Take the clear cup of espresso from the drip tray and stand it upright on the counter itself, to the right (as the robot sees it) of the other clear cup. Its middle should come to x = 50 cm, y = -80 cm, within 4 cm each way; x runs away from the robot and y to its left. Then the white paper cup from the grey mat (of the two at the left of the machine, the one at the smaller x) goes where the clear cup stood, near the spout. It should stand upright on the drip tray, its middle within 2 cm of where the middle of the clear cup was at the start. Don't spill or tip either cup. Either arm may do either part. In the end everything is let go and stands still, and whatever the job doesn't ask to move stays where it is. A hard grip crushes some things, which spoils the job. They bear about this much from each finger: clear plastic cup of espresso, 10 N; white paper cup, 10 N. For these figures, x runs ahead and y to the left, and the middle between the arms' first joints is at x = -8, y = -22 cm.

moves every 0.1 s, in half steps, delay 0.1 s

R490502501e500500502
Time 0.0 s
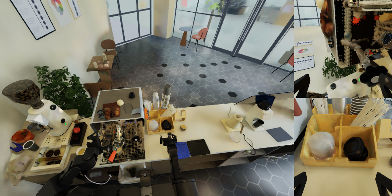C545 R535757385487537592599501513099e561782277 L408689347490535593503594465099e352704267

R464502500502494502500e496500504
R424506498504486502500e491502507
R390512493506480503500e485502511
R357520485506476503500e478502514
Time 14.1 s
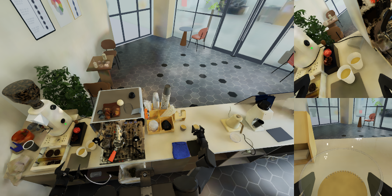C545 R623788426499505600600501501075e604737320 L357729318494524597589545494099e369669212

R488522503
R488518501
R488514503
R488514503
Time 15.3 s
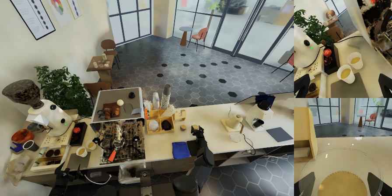C545 R622789426499506600600500501075e602738322 L357729318494524597589545494099e369669212

R496504500
hold
hold
R504500498
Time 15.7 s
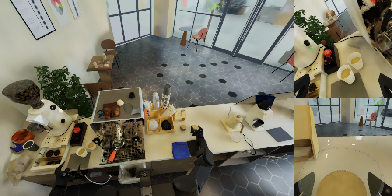C545 R621790426498507600600500502075e602738322 L357729318494524597589545494099e369669212

R504500498
R504498498
R504498498
R502496498
R504498498
R504498498
R504500498
hold
L495514506500496496500
L491530509503494494500
L492554517503492486500
L489570525504490482500
L487576525504492482500
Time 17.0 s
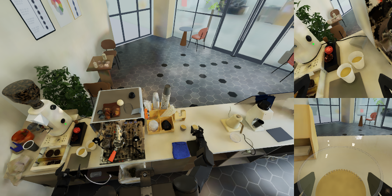C545 R621790426498507600600500502075e602738322 L355735319489521597592540502099e366672216

L485578525504490482500
L481578524504488484500e456524594
L485578525504490484500e457518606
L492588521497494486500
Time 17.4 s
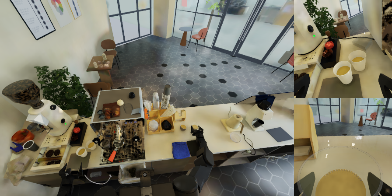C545 R621790426498507600600500502075e602738322 L351748323482515597595527514099e358679230

L486588517497492486500
L482580520501490486500
L481572530503492488500e482532619
L484574537501496490500
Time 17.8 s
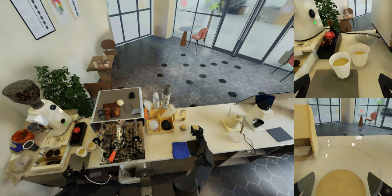C545 R621790426498507600600500502075e602738322 L347762326475515596596514523099e353684249

L481578532499496490500
L485540529
L488544521498500498500
L484544516501496494500
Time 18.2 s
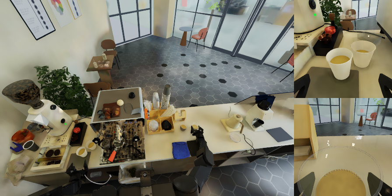C545 R621790426498507600600500502075e602738322 L344771333472513595596506527099e352690266

L487550525496498496500
L498532520e502528516
L493526511498500498500e500526502
L491520511
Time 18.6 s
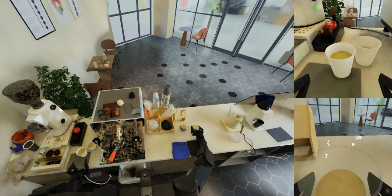C545 R621790426498507600600500502075e602738322 L342778336471515595596503529099e352695272

L486514519502498498500
L500516524
L502520518
L499518514500500498500
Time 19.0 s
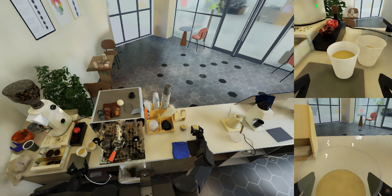C545 R621790426498507600600500502075e602738322 L340780338471514594596502529099e352697273

L499516512e502518502
L503514512e502518500
L503514508502500498500
L505512511
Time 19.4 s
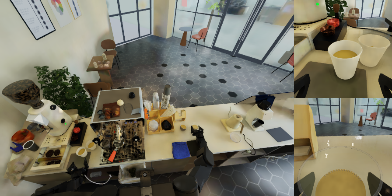C545 R621790426498507600600500502075e602738322 L338782339470514594595501531099e352699273

L507512509
L508510505
L506508505
L506508505
L506508505
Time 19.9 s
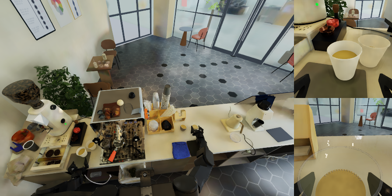C545 R621790426498507600600500502075e602738322 L339782339470513594595501530099e353700274

L506508503
L504504502
hold
hold
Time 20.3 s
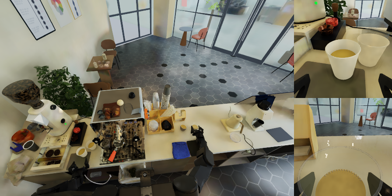C545 R621790426498507600600500502075e602738322 L339783340470514594595501530099e353700274

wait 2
R500500500500500500525 L495508514
R500500500500500500525 L489516525
R500500500500500500516 L483526545
L478530556
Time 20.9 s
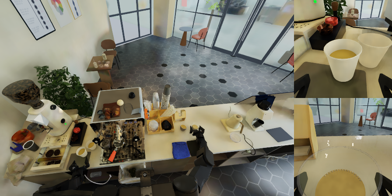C545 R621790426498507600600500502098e603738321 L338785343470514595595500530099e353703277

R500496484 L474524558
R499494470 L472516553
R495478447504498504500 L471506547
R490464445506498505500 L475500548
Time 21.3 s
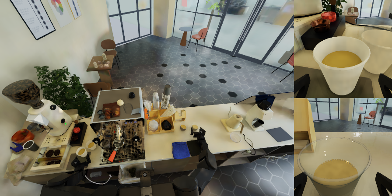C545 R624792420500510600600498500098e607739314 L335791353471515594596500529099e356709284

R478458443508494505500 L482496540502500502488
R477460453505494507500 L484490537502500502488
R477468468503496506500 L485486529504498502494
R485470474504498504500 L490486521504498502490
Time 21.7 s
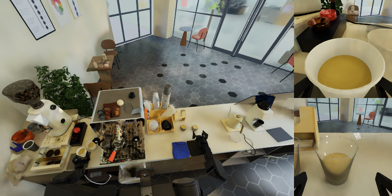C545 R624787409499509600600498501098e616737299 L332793359471516594596501530087e358712288

R486476476504498504500 L499490514504500500490
R490480479 L499488510502500500494
R494482483 L497490508
R495488493503500506500 L499488510
